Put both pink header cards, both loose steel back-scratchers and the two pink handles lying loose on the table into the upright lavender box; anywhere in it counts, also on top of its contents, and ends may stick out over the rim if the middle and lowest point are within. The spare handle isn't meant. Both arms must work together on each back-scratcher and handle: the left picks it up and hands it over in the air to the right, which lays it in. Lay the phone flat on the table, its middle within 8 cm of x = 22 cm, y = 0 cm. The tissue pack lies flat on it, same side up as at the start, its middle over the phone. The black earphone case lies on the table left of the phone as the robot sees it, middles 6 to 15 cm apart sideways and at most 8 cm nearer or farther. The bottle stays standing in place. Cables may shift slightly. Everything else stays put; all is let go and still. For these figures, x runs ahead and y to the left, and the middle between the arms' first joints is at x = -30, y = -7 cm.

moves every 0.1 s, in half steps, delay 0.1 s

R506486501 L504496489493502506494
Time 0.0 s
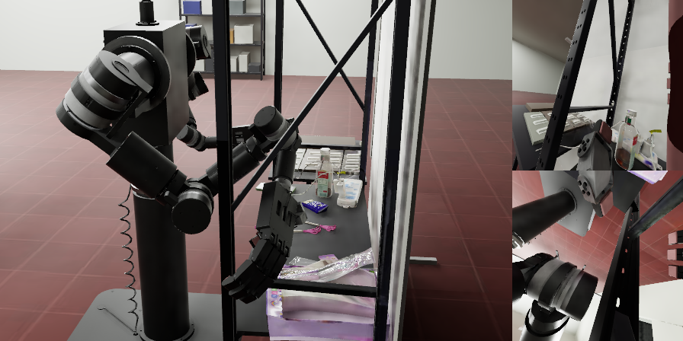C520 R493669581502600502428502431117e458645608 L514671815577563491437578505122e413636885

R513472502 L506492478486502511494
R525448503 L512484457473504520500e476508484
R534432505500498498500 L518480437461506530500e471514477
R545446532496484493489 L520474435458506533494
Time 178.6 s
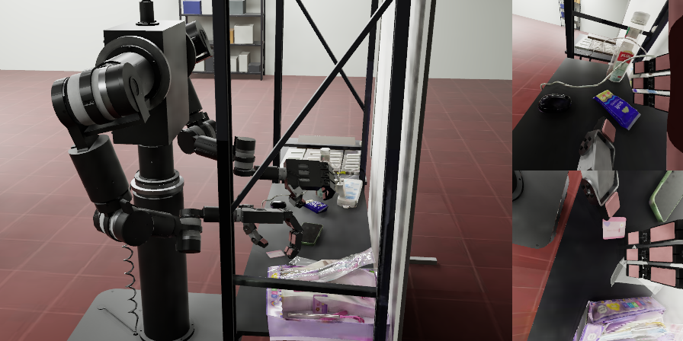C520 R513720680541562567577517438063e401663615 L549711766544588482439514422081e435661791

R500506500
R500500500
R500500500
hold
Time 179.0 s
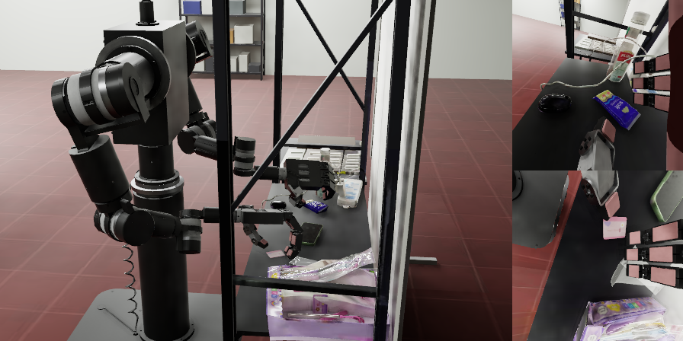C520 R513721680541562567577517438063e401663615 L549711766544588482439514422081e436661791

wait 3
R492502500 L509504513
R484502499 L519508523
R473500497 L527518531500502498500
R465500497 L527524533
R461502498 L517532525500502500495
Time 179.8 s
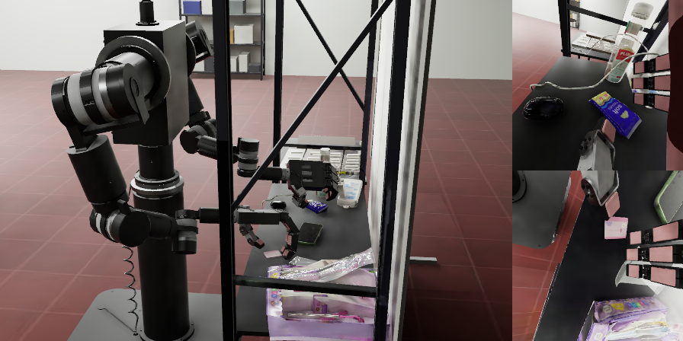C520 R509721680541562567577517438063e398663614 L553714770545587481439514422081e438661794

R461502498 L511540512500500500495
R467502497 L505530505502500500496
R471500498 L504516501502502500494
R484500499 L505508503500500500486
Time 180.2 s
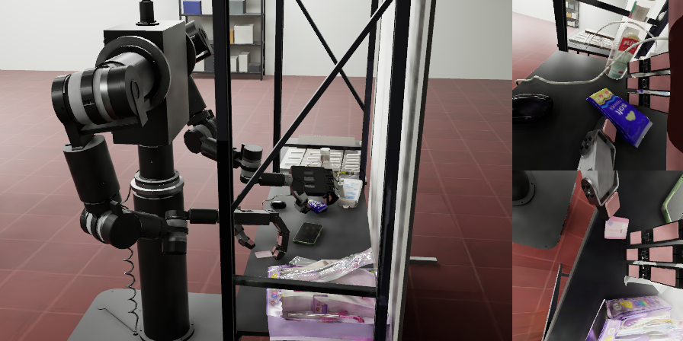C520 R501721679541562567577517438063e392663612 L555720773545587481438514423069e441661796

R496502499 L505500505500500500484
L505500503500500500482
L503500504500500500478
hold
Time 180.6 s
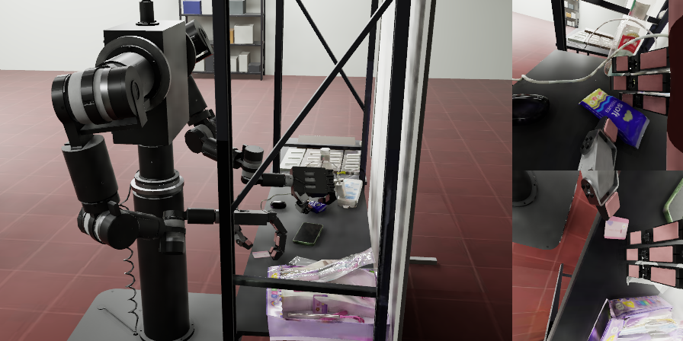C520 R500721679541562567577517438063e391663612 L556721774545587481438514423034e442661796

hold
L489482488
L481464477
L481466477
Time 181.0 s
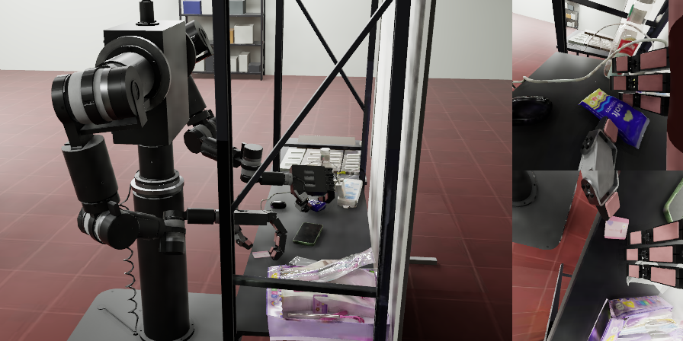C520 R500721679541562567577517438063e391663612 L555718772545587481438515423033e441661796

L484472481
L490486490
L497498496e505502505
Le507502507
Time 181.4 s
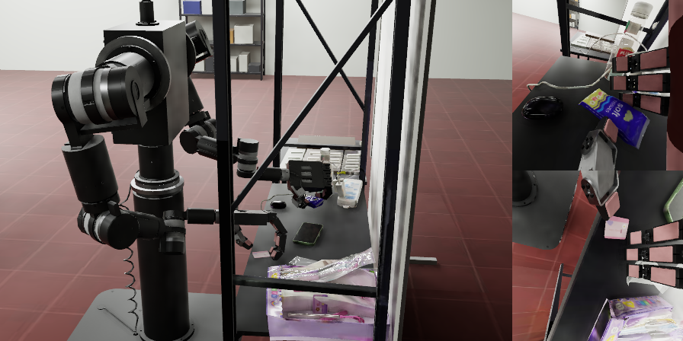C520 R500721679541562567577517438063e391663612 L552713769544587481438514423033e437661794

hold
hold
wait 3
R488498500 L496496482500506500500
R477498498502502500500 L493494467500514500500
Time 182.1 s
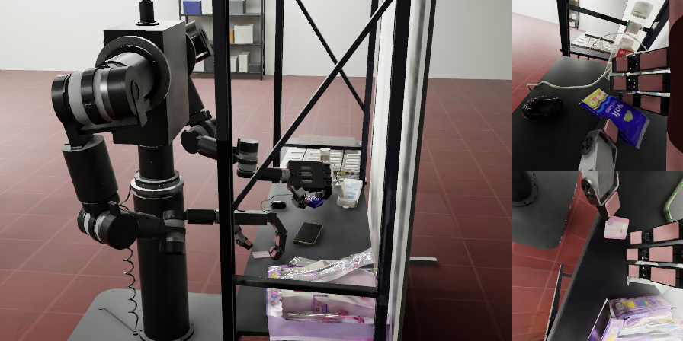C520 R499721679541562567577517438063e391663612 L552713768544587480437514423033e438662795

R471500498 L487490435500528500500
R467500498 L484486409500538500500
R475500499 L484488401500540500500
R486500501 L484492401500540500500
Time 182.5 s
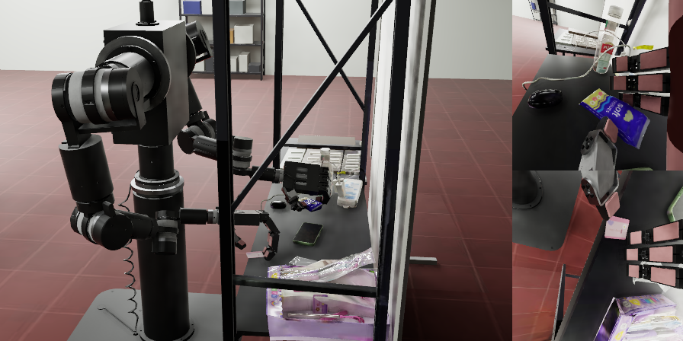C520 R494721678541561567576517438063e387663611 L549711753539587471422515440033e434662797

R496496501500500498506 L488498400498538502500
R502492502500500498506 L490504402498534502500
R504492501 L495506403500532500500
R502494502 L495508403500532500500e543496500
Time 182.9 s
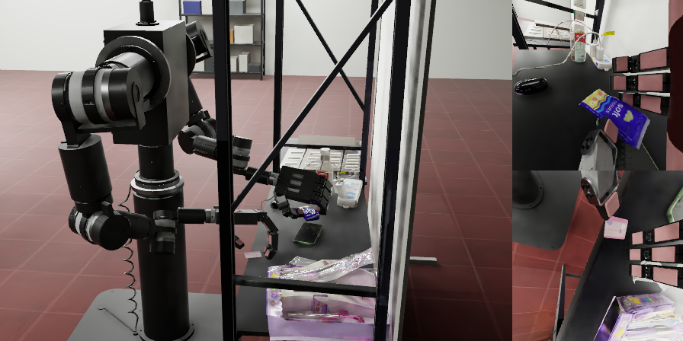C520 R493720679542561567576516438069e385662610 L547711731528588461408514464033e436663798

L498522429500522500500e540494494
L501534455500512498500
R500498500 L500528478
L501518496
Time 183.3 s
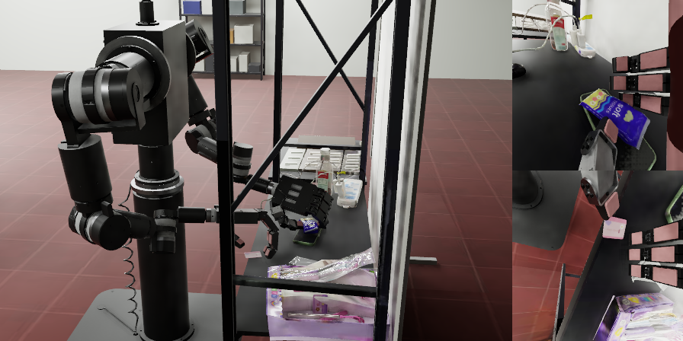C520 R493719679542561567576516438069e385662610 L546716718523587457404514477033e442662796

L500510500502500500514
L498500500502500500514
L496498499500500500527
R500500498 L496500499500500500523
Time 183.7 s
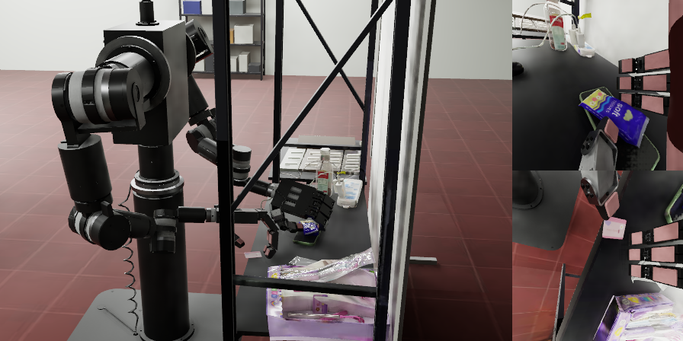C520 R493719679542561567576516438069e385662610 L546717717523588458404514477054e442661795

R498500498500498500500 L496486501496498501518
R498500500498496498500 L495472503492498502509
R498500500485484487506 L483454516483496506500e477510535
R496502503475472478506 L475438529475492509500e475514556
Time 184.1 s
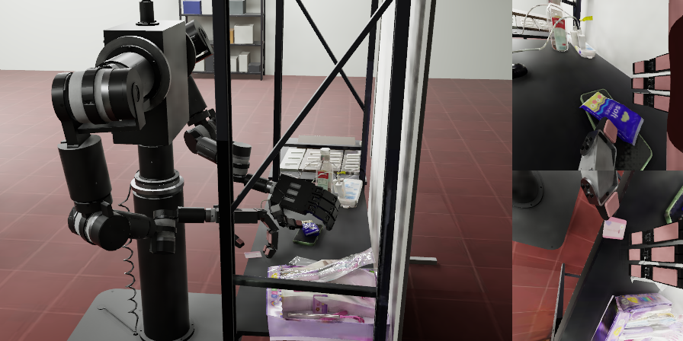C520 R493719679541562567579513440071e386663608 L545713718523586454404513476079e439662798

R496506501471468477500 L449456559468490515508
R496506501473468477500e518506456 L423476585463490520508
R496508503474470475506e518504466 L411486597464490524508e446506635
R496512501472474471506 L410488600464492524505e446494639
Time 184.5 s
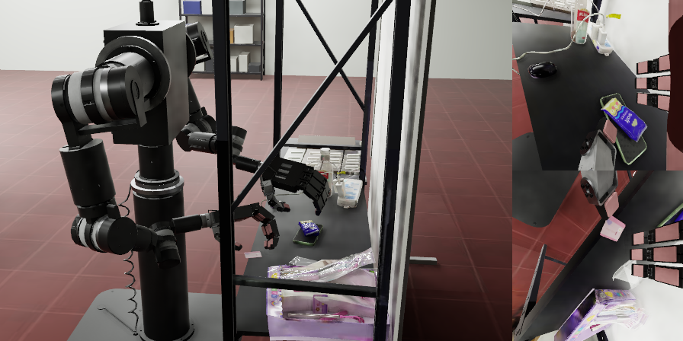C520 R492720680538568563590488459076e391665599 L532704731517574435406493468088e428665817

R497514507473474469500 L410490598469494520506
R496518509475472468500 L409494596472492522506
R496518509477474468505e524502497 L406500592478494523506
R497518507478474470505e516500509 L404504591486498521500
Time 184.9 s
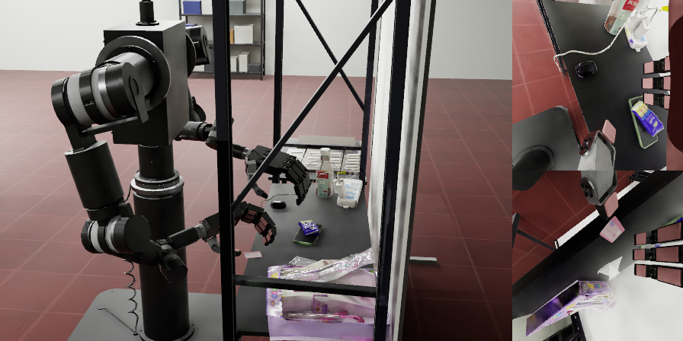C520 R491723682542569558590461482081e399666595 L513701751510559420410470467098e414660843

R497514505482482479500 L403506587488500521500
R500510502489488484500 L403508585488500521500
R498506502494494493500 L403508585490498520508
Re485498509 L401508587492500522508
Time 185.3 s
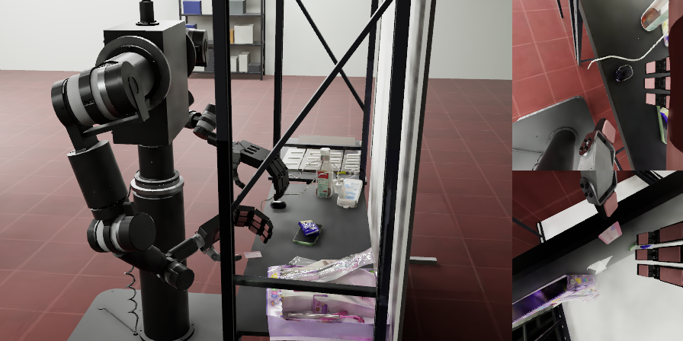C520 R491725683546569556584446497084e401666596 L492702769502551414417453471103e400648864

Re478498511 L410516579492500520505
R499502494 L422522571491500516500
R500500498 L457534541496500509500
L489544516
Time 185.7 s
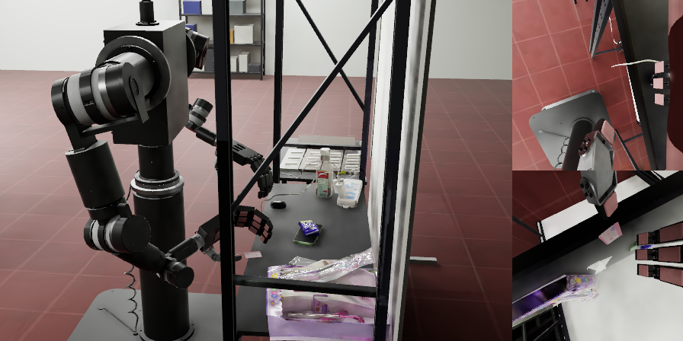C520 R491725683546569556584446497084e399666598 L475705783496544410424441475110e388633876

L500526502
Re489498508 L500508500
Re489498508
hold
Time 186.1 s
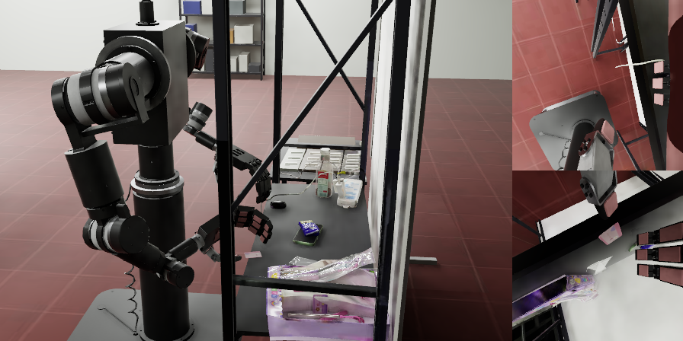C520 R491725683546569556584446498084e398666598 L475710785495544410424440474110e385633874

hold
hold
hold
hold
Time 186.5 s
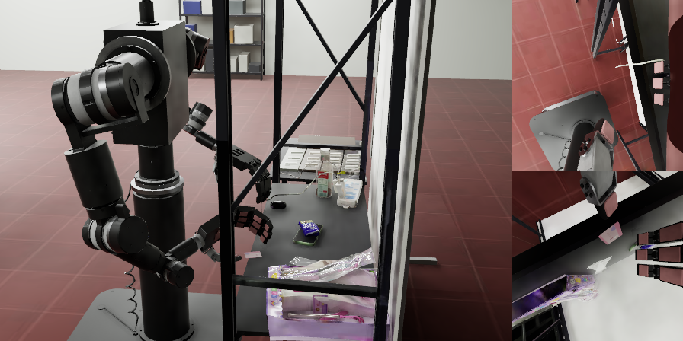C520 R491725683546569556584446498084e398665598 L475710785495544410424440474110e385633874

hold
hold
R506504501500494498500 L504504509498506498500
R513508504500490498500 L510508518497514495500
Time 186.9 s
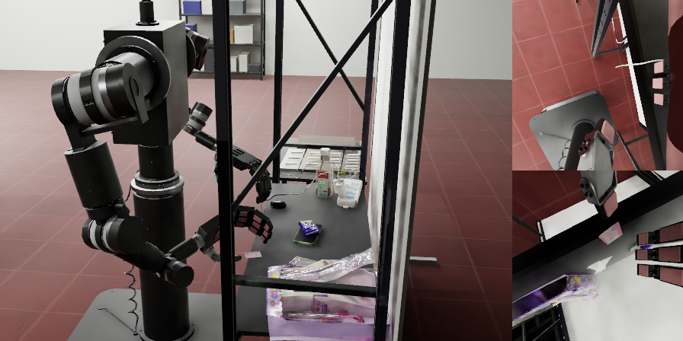C520 R491725683545569556584446498084e399666598 L475710785495544410424440475110e386633874

R519508502497488496496 L521514533494522489496
R519508504497488496500 L525518542491528485500
R519504502e510500508 L525524544491528487500
R517500503e497498515 L526522540491526487500
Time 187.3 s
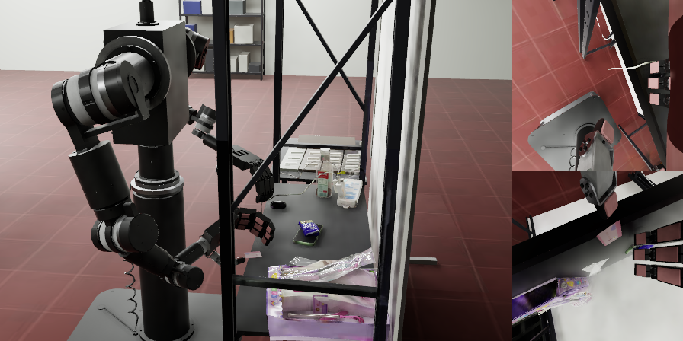C520 R494727684542569559583445506080e404666597 L479713791482539410416446494106e387632875

R510498498 L521524522494516493500
R502494500 L513528505498506498500
R500490500500500502500 L515520491
R500486500503500504500 L519512482500502500500
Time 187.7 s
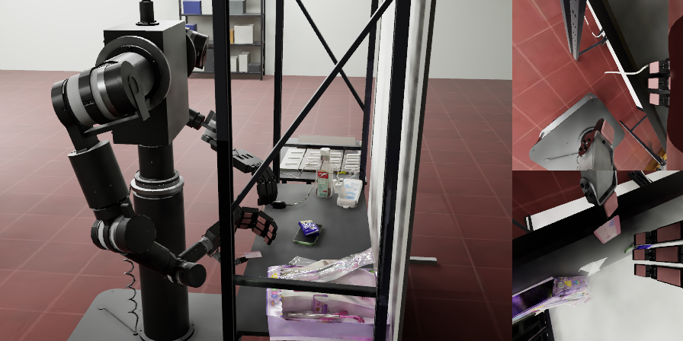C520 R496726684542569559583445506080e404666598 L482718794474537411414450504106e393637874

R502482498506498507493 L527506472500506500500
R502478498508498511493 L535502462500506498500
R504476497508498511496 L544500456500508498500
R505478497507496513495 L547498450500508500500
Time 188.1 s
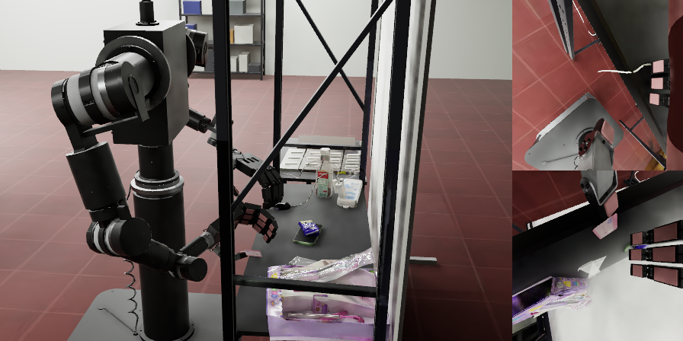C520 R496722684536569563587450504070e402666593 L488720788471537412414450508106e400641873

R510478498509496513496 L549498451502508498500
R512478500509496513495e498498480 L549498449502510498500
R514482499509496516496e502498481 L549500449500508500500
R518482498507498517493 L549498451500508498500
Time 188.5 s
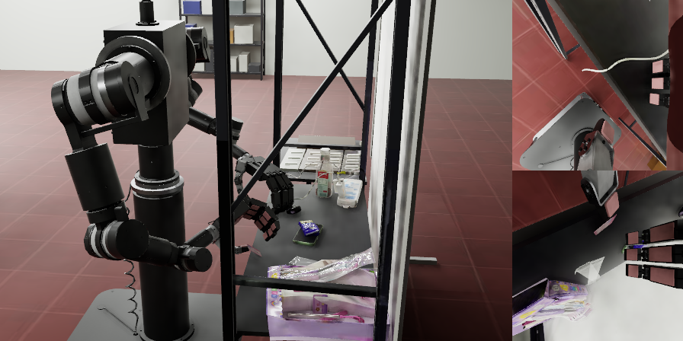C520 R498718684526568569592460504059e403665587 L498720777465537414415449513106e414647871

R520488500505498513496 L547498452500506498500
R518492500506498511494 L543498451
R510496498503498505500 L536500456
R504498497 L529498462
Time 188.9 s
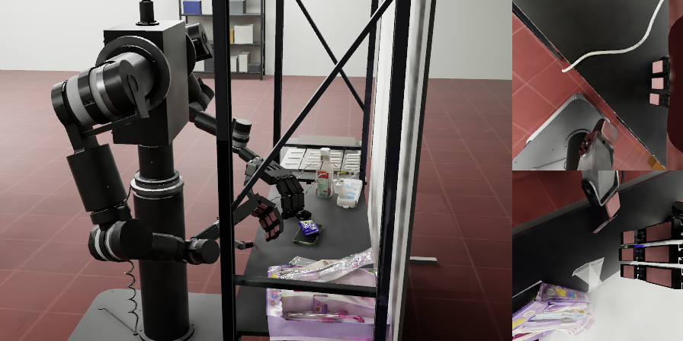C520 R502715685518567572595469504051e406665583 L507720767463537415415450516106e427650868

L510492488
L492488512
L481470526
Re489500508 L476450531
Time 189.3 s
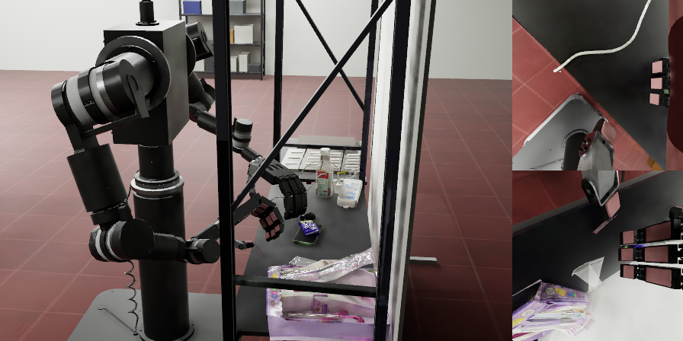C520 R502715684518567572595469504050e407665583 L508717766463537415415450516106e430650869

Re489500508 L481454528
L486464521
L492482512
L499496504
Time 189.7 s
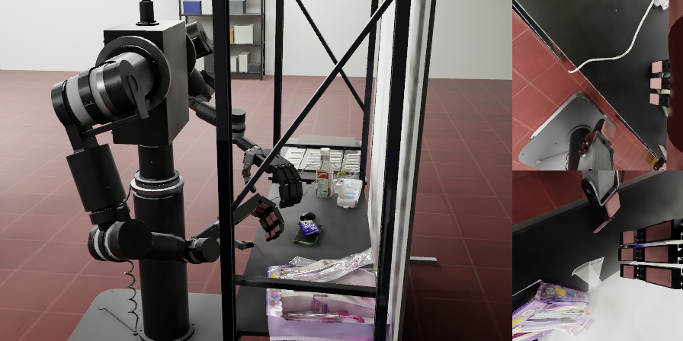C520 R502715684518567572595469504050e406665583 L505709770463537415415450516106e430642879

hold
hold
hold
hold
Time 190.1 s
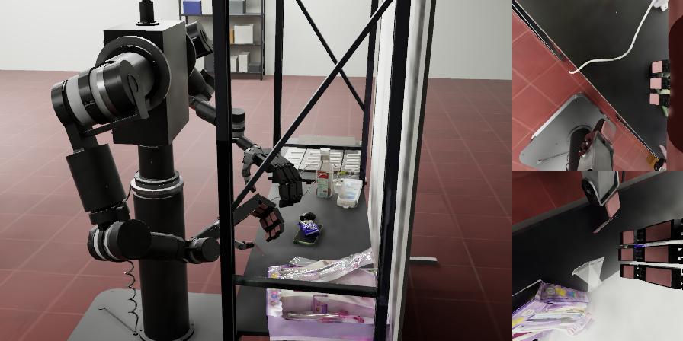C520 R502715684518567572595469504050e405665583 L505708771463537415415450516106e430642880

R506496501500500502500
R511492502
R515492501500500502492
R516494501501500504492
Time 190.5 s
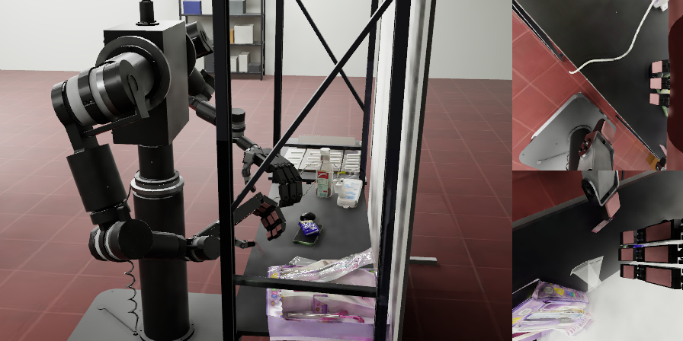C520 R503714685517567572596471504046e407665583 L505708771463537415415450516106e430642880

R518494500501500504496
R516496501503500504494
R510500500
R504504501
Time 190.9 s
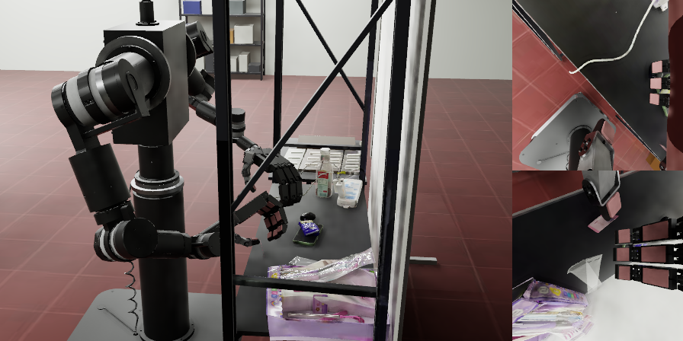C520 R507713685516566573596473504037e410665583 L505708771463537415415450516106e430642880

R502510500500500500495
R504516497500500500495
R504516497
R502514500
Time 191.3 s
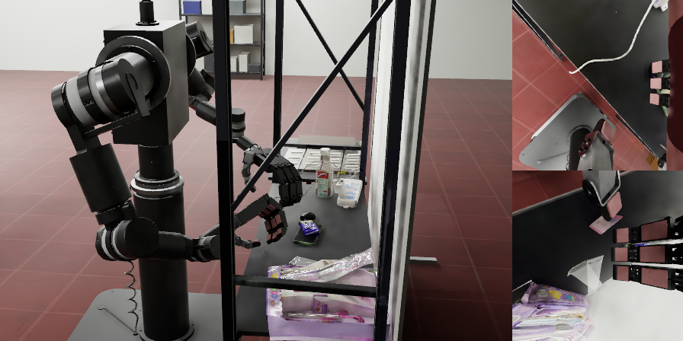C520 R507716684515566573596473504031e410665584 L505708771463537415415450516106e430642880

R502508500
hold
hold
hold
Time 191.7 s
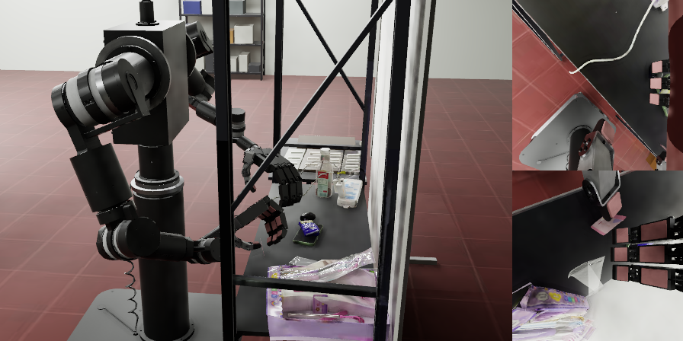C520 R508717684515566573596473504031e411665584 L505708771463537415415450516106e430642880

hold
R500500500498500500493
R500500498498500500493
R500500498500500498495
R502500498500500500493
R502498500498500500494
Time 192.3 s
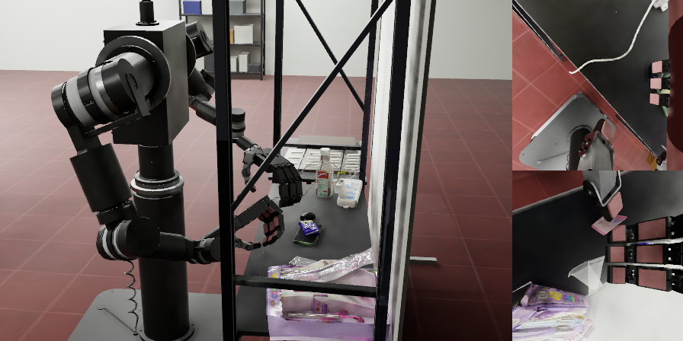C520 R508717684516566573596473504017e411665584 L505708771463537415415450516106e430642880

R502496500498500498492
hold
R500498498
R507480493
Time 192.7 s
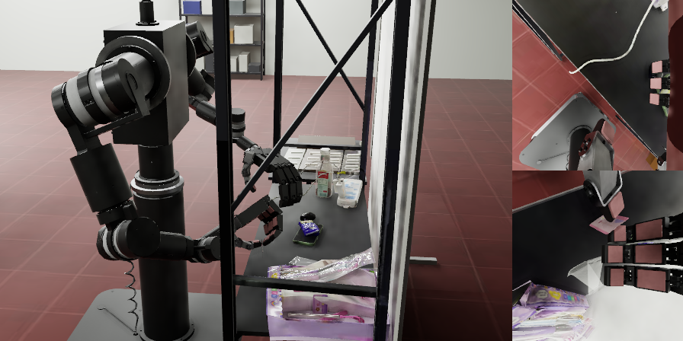C520 R508717684516567573596473504007e411665583 L505708771463537415415450516106e430642880

R512462489
R514460489
R512464489
R507480493
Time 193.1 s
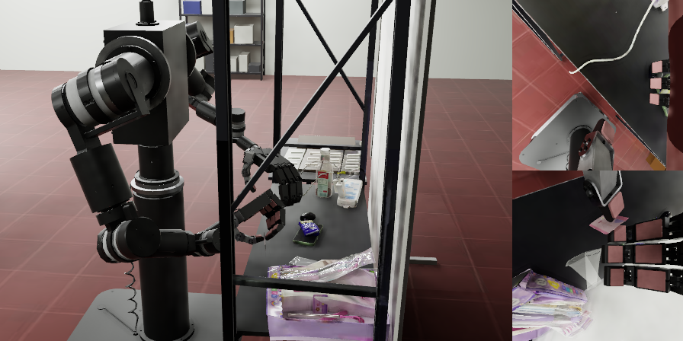C520 R510710682516567573596473504007e412664580 L505708771463537415415450516106e430642880

R502494498
Re491502506
hold
hold
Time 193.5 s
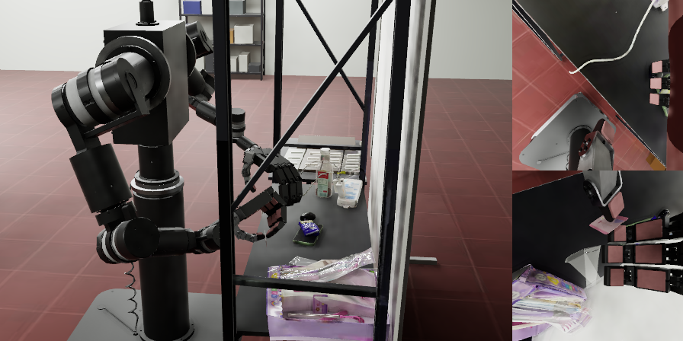C520 R511708682516567573596473504007e412664579 L505708771463537415415450516106e430642880

hold
hold
hold
R506490489501506504500
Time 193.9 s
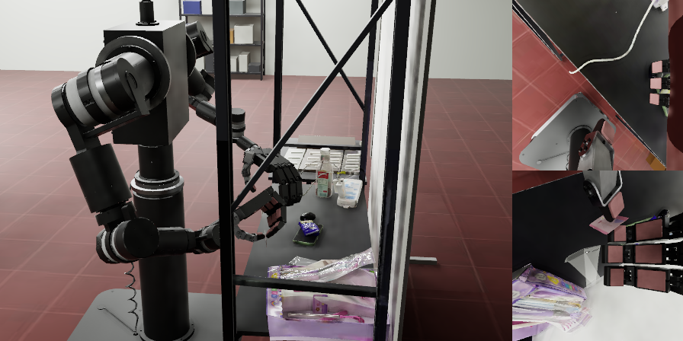C520 R511708682516567572596473504007e411664579 L505708771463537415415450516106e430642880

R511478475501514506500
R523454454504528509500
R533438440505538513500
R533440430506542517500
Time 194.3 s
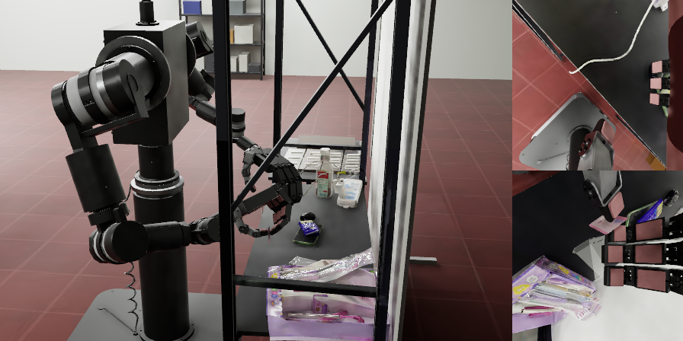C520 R515701674523567570597479489007e406664580 L505708771463537415415450516106e430642880

R533444422507542517500
R536458407511546516500
R538470396514550518500
R536482387516552519500
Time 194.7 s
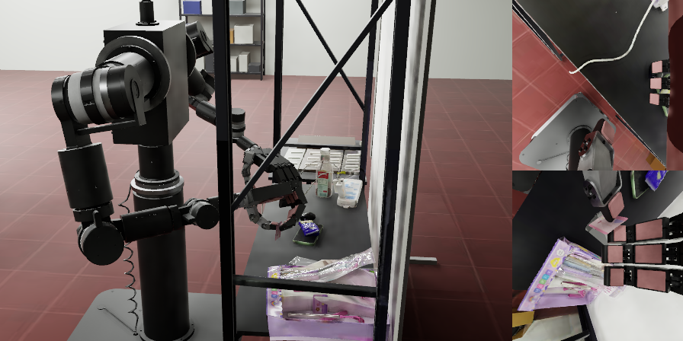C520 R523691655537567564589492456007e395664593 L505708771463537415415450516106e430642880

R537488382516554517500
R534496385515550515500
R531502392515544513500
R530514396512538508500
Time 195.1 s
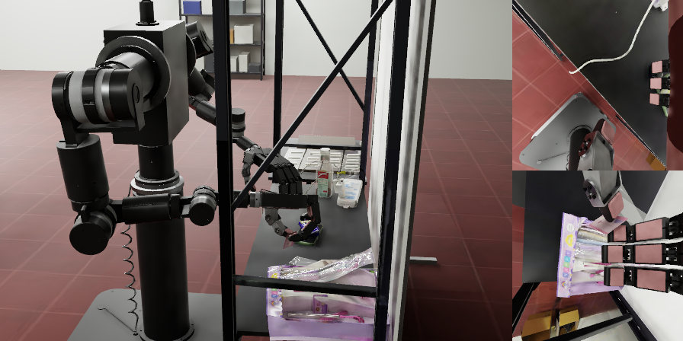C520 R531689630552566554567509426008e391661615 L505708771463537415415450516106e430642880

R527522403511532504500
R519534423507524503500
R515542442504516501500
R508544470502508500500
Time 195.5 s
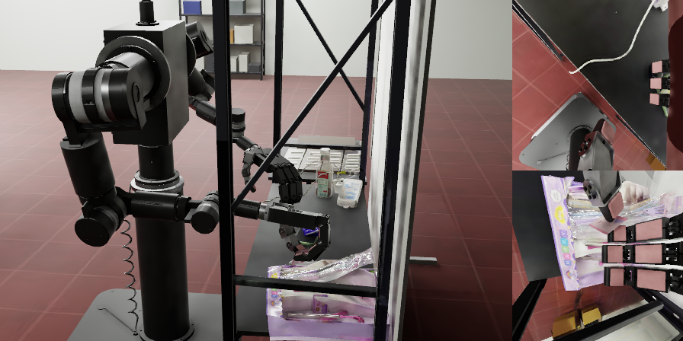C520 R536694612561565547549515414008e397658624 L505708771463537415415450516106e430642880

R501542485
R499528496
R499512496
R500504498500500502521
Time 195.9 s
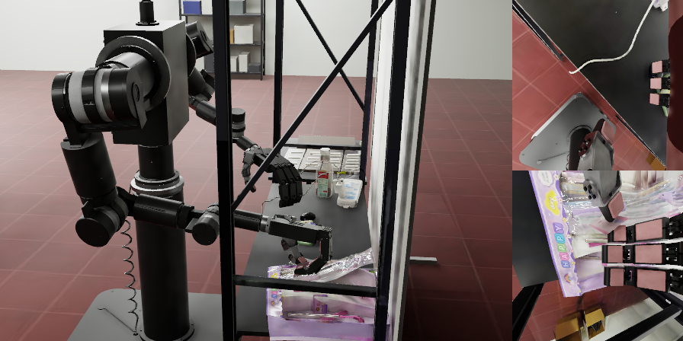C520 R537701609562564545548516413008e398658624 L505708771463537415415450516106e430642880

R500502498500500502521
R500496498500500500523
R498494498500500500515
R500492498500500500511
